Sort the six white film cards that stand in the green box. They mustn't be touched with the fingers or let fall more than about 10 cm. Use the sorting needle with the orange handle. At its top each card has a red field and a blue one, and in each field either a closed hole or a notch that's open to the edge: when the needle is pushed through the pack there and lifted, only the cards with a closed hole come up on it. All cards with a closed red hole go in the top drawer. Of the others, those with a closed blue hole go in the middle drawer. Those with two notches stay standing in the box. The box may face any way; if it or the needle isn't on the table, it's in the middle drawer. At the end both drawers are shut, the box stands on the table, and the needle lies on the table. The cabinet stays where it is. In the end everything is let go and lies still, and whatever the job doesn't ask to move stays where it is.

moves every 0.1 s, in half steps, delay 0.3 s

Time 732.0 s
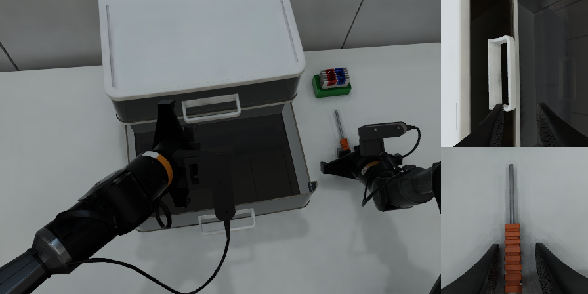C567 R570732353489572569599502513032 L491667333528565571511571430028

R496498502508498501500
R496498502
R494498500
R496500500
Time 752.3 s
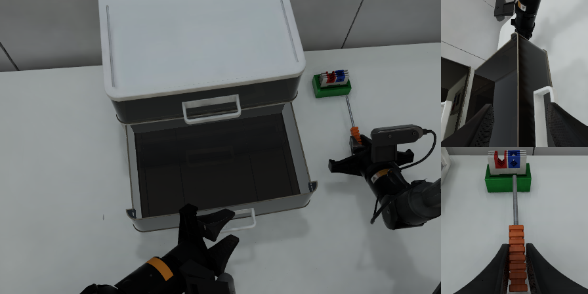C567 R572721355488556582599500514014 L506681295563540567514579440046

L449532480514476525500
L466514493511484515500
L480502502509490509500
L487496509508494505500
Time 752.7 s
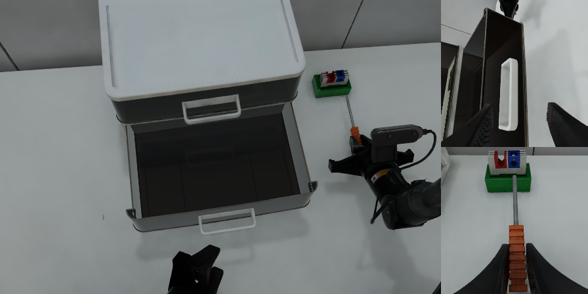C567 R572721355488556582599500514014 L499690286547544577509584447046

L491496509506496502500
L493496507506496502500
L493496507504496502500
L496496506
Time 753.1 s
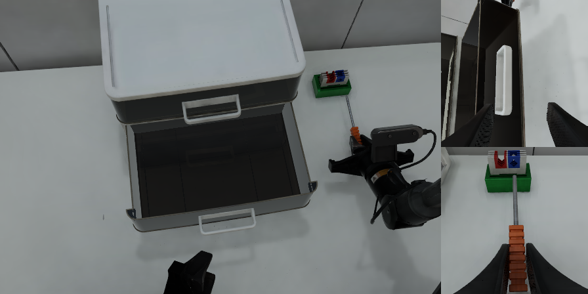C567 R572721355488556582599500514014 L497691286543544579508585448046

L498498504
hold
hold
hold
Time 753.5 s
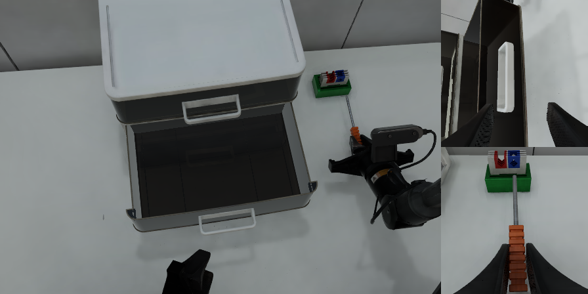C567 R572721355488556582599500514014 L496691286542543580507586450046

R497496508494500500490 L511514517
R497492516486500499490 L522528532
R494486524478500498490 L531534541
R492480527474502498490 L537534537498504496500
R492484527476502498490 L533524533498506496500
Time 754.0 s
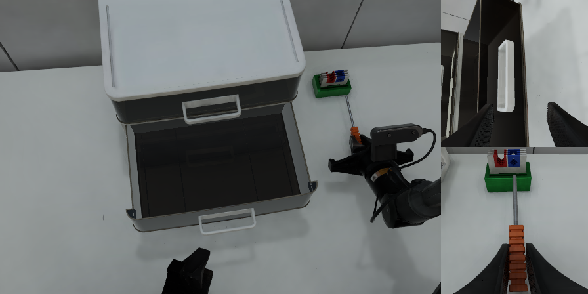C567 R572721356488559580599500514014 L496693289540542581507587451046

R490488527482500499490 L530516530498504496500
R490494527490500499490 L526510530496504496500
R490496529 L524508530
R491498517 L519504518
